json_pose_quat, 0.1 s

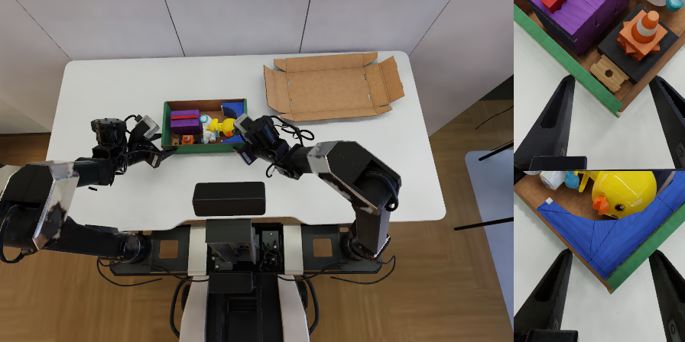R 298 0 49, 51 53 -68, 72 -69 0, 63. L 292 225 54, 53 -52 -67, -70 -71 -1, 61. Camera -48 -36 820, 31 0 -95, -1 -100 0
{"right": {"position": [0.298, 0.000, 0.049], "rotation": [0.156, -0.844, -0.360, -0.367], "gripper": 0.063}, "left": {"position": [0.292, 0.225, 0.054], "rotation": [0.151, 0.844, -0.349, 0.378], "gripper": 0.061}}

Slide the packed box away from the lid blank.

{"right": {"position": [0.332, 0.020, 0.052], "rotation": [0.158, -0.842, -0.361, -0.370], "gripper": 0.062}, "left": {"position": [0.326, 0.247, 0.053], "rotation": [0.150, 0.846, -0.344, 0.378], "gripper": 0.062}}
